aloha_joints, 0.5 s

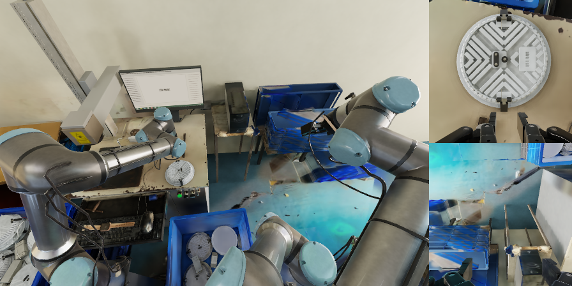R joints 44 -127 111 -94 -70 -42, 370 -448 431, 48 0 -88, 1 100 0, 87. L joints 56 -63 97 -124 -90 -46, 582 144 73, -1 0 -100, -21 98 0, 30. Camera -69 -67 928, 65 -2 -76, -5 -100 -2
[0.971, -1.099, 1.695, -2.162, -1.577, -0.808, 0.35, 0.766, -2.221, 1.931, -1.647, -1.225, -0.728, 1.00]

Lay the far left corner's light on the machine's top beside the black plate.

[0.970, -1.106, 1.690, -2.155, -1.577, -0.808, 0.34, 0.766, -2.221, 1.931, -1.647, -1.225, -0.728, 1.00]
